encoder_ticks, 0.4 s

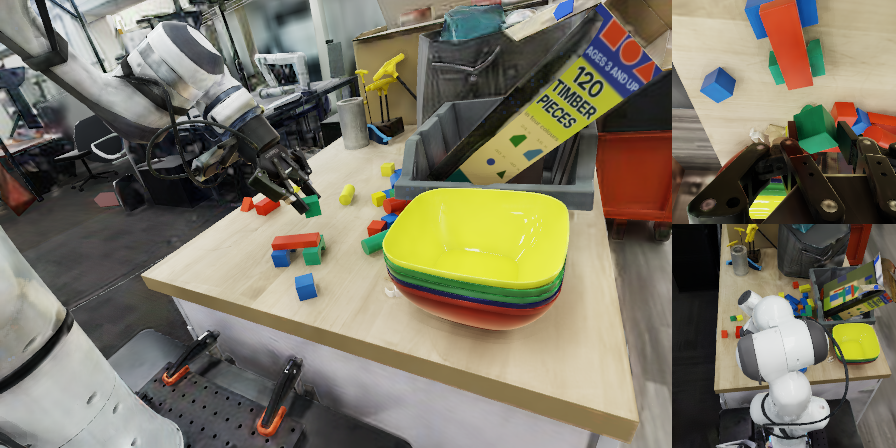R joints -12 -12 17 -150 -40 130 119, 413 -64 111, 3 -53 -85, 100 6 -1, 40. Camera -24 -416 356, 72 50 -48, 47 -86 -19
1916,1913,2246,340,1598,3530,3398,40

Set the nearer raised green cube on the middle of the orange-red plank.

1933,1963,2284,383,1676,3436,3551,0
